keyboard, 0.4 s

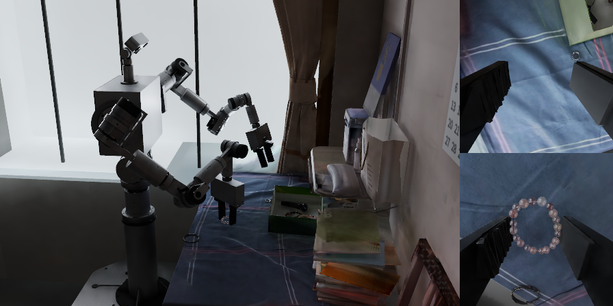R -10 882 1679, 0 100 1, 68 0 -73, 50. L 166 778 2017, 31 94 -16, -45 -1 -89, 64. Camera 921, 0 34 94, 100 0 0

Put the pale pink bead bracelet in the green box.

R> d69 r79 w21 i7 e10 l6 x43
